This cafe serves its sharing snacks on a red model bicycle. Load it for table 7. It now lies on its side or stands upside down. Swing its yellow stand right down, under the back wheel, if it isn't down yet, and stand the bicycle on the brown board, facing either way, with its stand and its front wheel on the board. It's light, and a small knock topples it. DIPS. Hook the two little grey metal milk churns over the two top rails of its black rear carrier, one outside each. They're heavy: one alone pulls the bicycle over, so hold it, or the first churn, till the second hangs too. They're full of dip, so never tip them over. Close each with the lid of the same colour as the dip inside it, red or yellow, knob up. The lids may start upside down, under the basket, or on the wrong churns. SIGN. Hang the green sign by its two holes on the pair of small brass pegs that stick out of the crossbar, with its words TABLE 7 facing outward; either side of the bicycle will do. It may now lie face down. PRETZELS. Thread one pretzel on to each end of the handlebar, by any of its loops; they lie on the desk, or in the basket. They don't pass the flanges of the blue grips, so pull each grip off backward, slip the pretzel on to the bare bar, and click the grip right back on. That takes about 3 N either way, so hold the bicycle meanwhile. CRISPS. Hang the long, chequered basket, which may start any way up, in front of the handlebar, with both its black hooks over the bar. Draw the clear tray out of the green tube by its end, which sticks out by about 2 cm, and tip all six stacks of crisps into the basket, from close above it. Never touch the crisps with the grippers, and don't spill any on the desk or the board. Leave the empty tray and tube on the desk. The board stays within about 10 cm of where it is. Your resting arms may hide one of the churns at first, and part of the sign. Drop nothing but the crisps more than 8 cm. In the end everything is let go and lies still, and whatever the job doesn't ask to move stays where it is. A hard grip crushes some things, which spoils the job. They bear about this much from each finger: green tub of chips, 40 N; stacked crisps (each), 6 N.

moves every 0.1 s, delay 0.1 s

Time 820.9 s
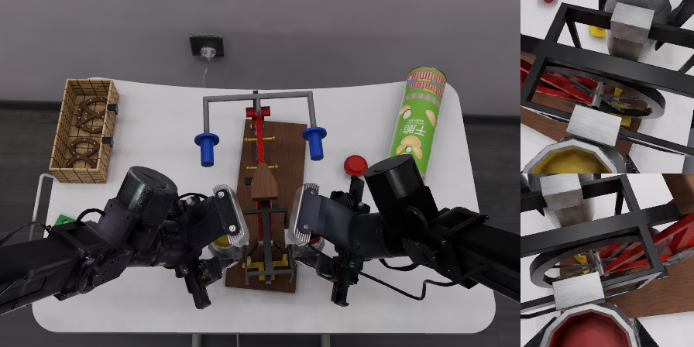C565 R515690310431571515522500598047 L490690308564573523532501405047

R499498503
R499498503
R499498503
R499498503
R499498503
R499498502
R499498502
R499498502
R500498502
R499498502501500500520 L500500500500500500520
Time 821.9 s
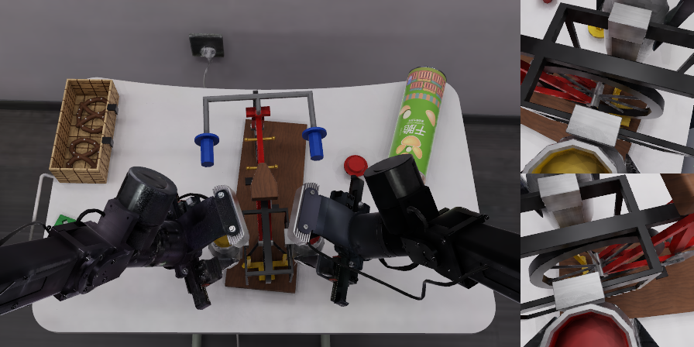C565 R515690310431571515522500598047 L490690308564573523532501405047

R499498502501500500520 L500500500500500500520
R500498502500500500516 L499500500500500500516
L497503500
R501502498 L497503500
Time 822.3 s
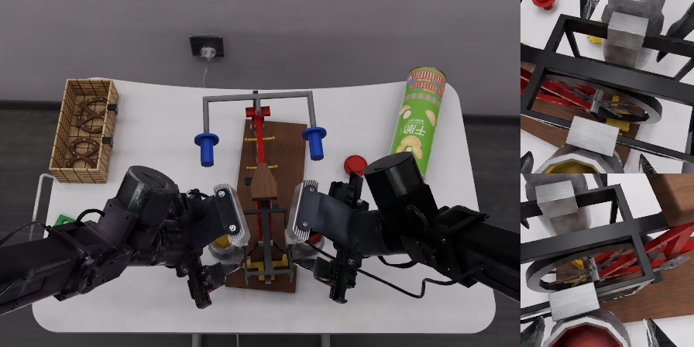C565 R514689311430570516522499598066 L491689308566572523531501405065

R502503497 L497503499
R502503498 L497503499
R502503498 L497503499
R502503498 L497503499
R502503498 L497503499
R502503498 L497504499
R502502498 L497503499
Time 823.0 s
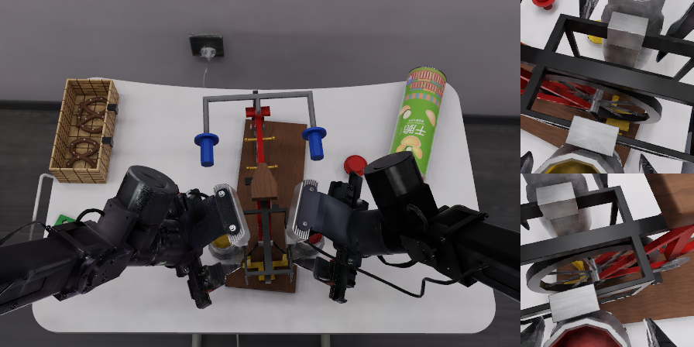C565 R514689311430570516522499598066 L490689308566572522531501405065

R501501499 L498502500
L498503500
L498502500
L498502500
L497502500
L497502501
L498503500
L498503500
L498502500
L498502500
L498503500
L498503500
L498502500
L498502500
L498503500
L498503500
L498502500
L498503500
L498503500
L498502500
R505495498 L494499499
R510490497 L490495498
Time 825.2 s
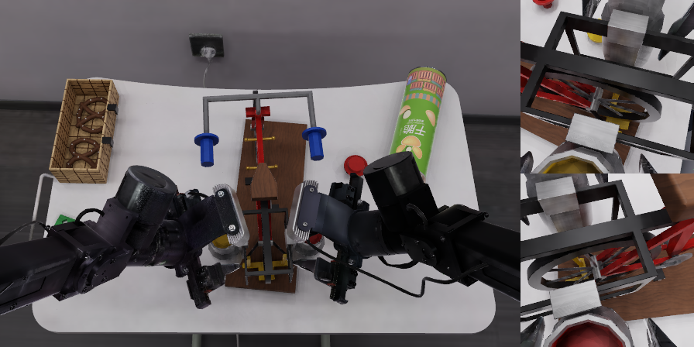C565 R515689310431571515522500598066 L490689308566572522531501405066

R516483495 L484488495
R520479492 L480485492
R524481492499502500496 L480485490
R527486493499505499500 L481488490
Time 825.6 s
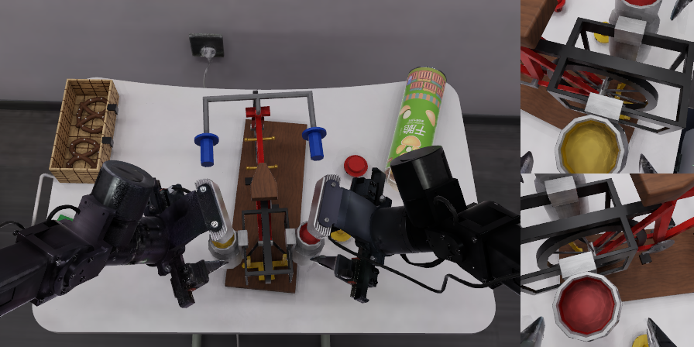C565 R522683310432571518524499597065 L485682307566572524533502405066

R531511503497514498482 L486492492
R534534512496521496484 L491496494
R527544520497520496486 L496499497
R517542526500516498493 L498501498
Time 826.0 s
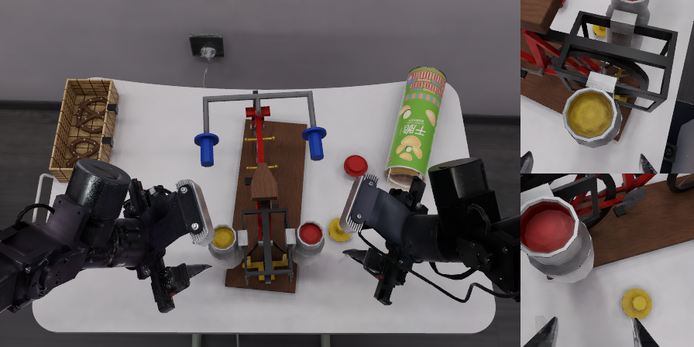C565 R534689311439575527542501591046 L480679305565572523532501405066

R508535523501511500500 L499501499
R505528519502508500500 L499501499
R502517514502505501500 L499501499
R502511509502504500500 L499501499
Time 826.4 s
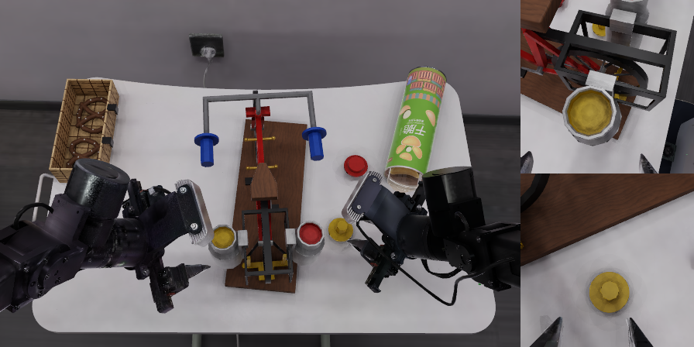C565 R537702318445576534554501584042 L480678305565572523532501405066

R500505505
R500502502
hold
hold
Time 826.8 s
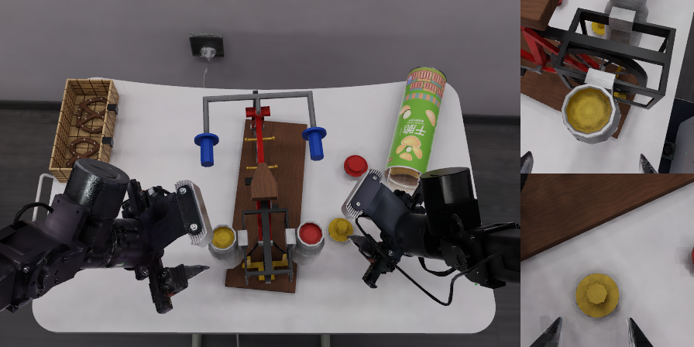C565 R538704320446576536556500583042 L480679305565573522532501405066

hold
R497504501
R495508503
R492511505
R490513508
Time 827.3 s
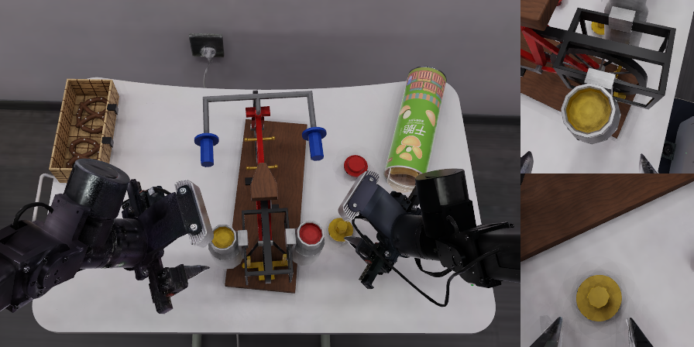C565 R537707320446576536556501583042 L480679305565573522532501405066

R489513509
R490512509
R492508508
R494505506
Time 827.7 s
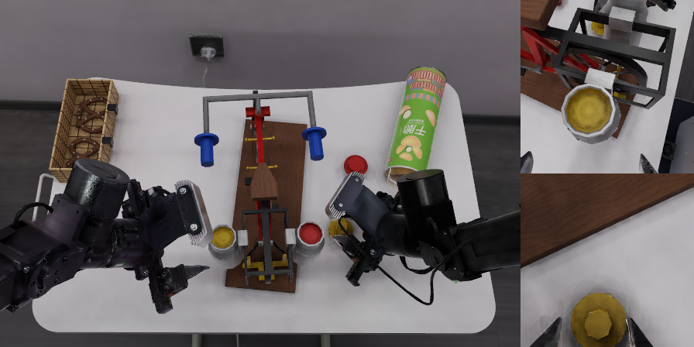C565 R533712323446577536556500583042 L480679305565573522532501405066

R497502503
hold
hold
hold
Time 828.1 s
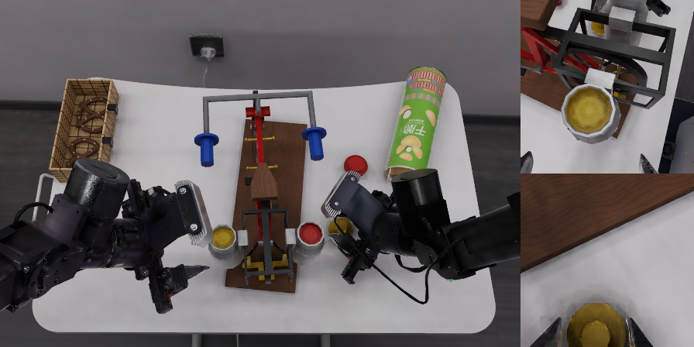C565 R532713324446576536556500583042 L480679305565573522532501405066

hold
R500500501500500501460
R500500500499500501460
R499500500499499500475
R499500499499499500485
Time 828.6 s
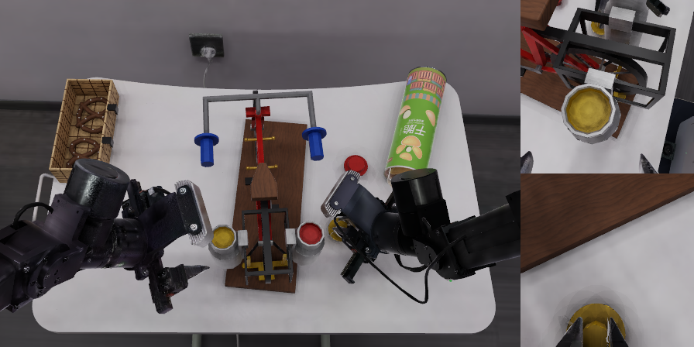C565 R532713324446576537556500583017 L480679305565573522532501405066

R500500498499499501485
R500500498500500501485
R499500498
hold
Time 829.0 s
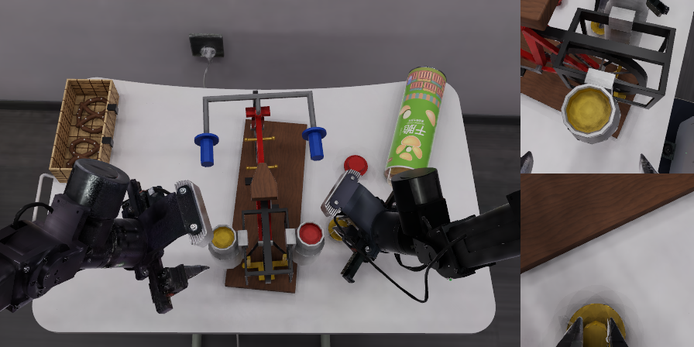C565 R532713324446576537556500583016 L480679305565573522532501405066

hold
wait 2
R500492499 L493499497
R500485499 L486497493
R501472499 L472495485
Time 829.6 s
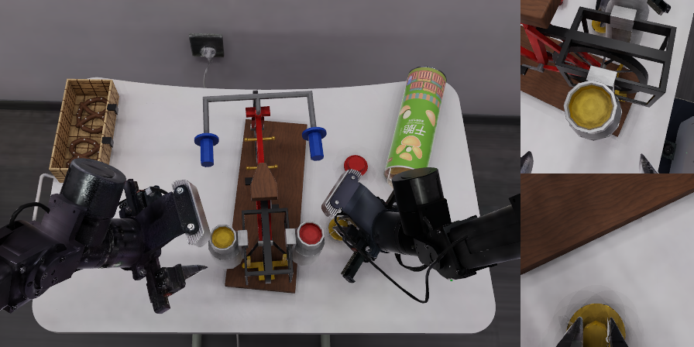C565 R532711324446576537556500583016 L478678305565573523532501405066

R502464499498499500490 L461494479
R506451499498499499490 L462495478
R510443498497500498490 L468496479
R508437496496500497490 L479498484
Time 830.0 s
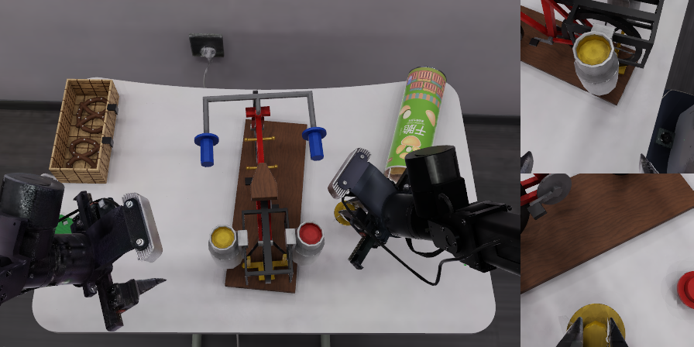C565 R533695326446575538557499582016 L465675299565572525534502406066

R505436494495499497490 L487500488
R489440492495500496490 L494500493
R475444491496500496490 L498500496
R459453489497502497490 L500500497
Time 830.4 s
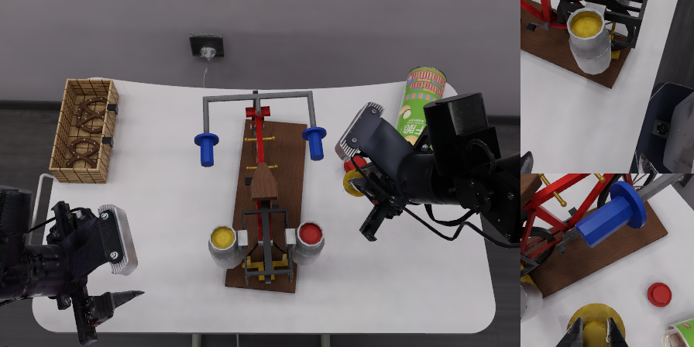C565 R530669326448577536556499583016 L460674296564573523532501405066

R452460488497503497490
R445477484498504498490
R442490481499505498490
R446509479499505499490
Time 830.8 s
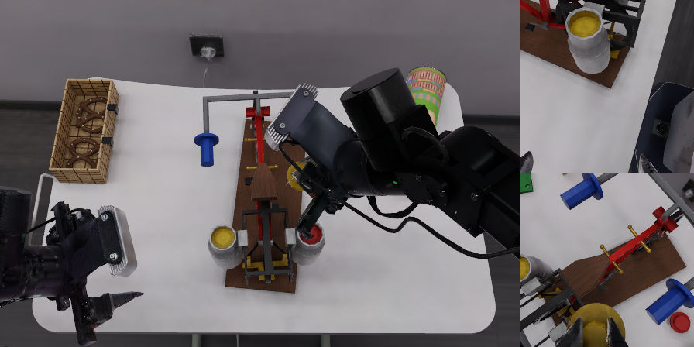C565 R509656320450579535556499583016 L460674296565573523532501405066

R450519480501505500490
R460524484502505501490
R467523487502505501490
R478518494502504502490
